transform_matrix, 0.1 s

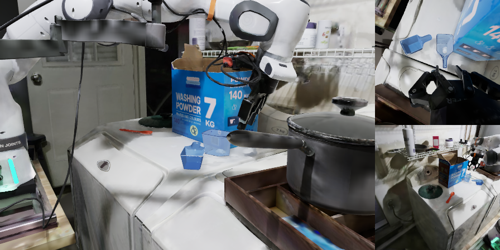R 579 -400 105, -8 36 -93, 92 40 7, 52. Camera -10 -1000 307, 53 81 -24, 84 -55 0
matrix: -0.395 0.915 -0.080 0.579 0.847 0.396 0.355 -0.400 0.357 0.073 -0.931 0.105; gripper: 0.052

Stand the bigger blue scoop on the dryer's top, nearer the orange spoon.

matrix: -0.394 0.915 -0.080 0.577 0.847 0.396 0.355 -0.392 0.356 0.072 -0.932 0.084; gripper: 0.051
